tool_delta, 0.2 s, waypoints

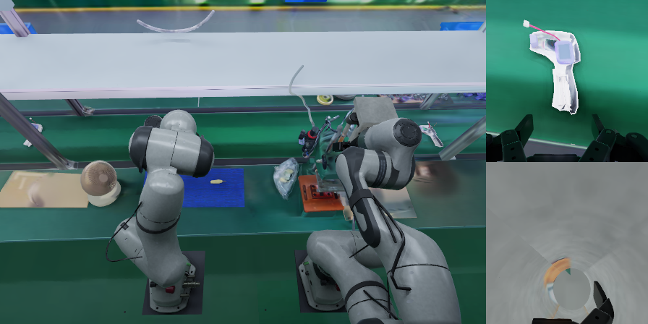R 393 825 547, 1 89 46, 100 -1 0, 88. L -348 1157 771, -5 94 34, 98 -1 17, 75. Camera 1215, 1 86 51, 100 -2 0

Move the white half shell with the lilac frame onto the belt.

L485500490500501500499
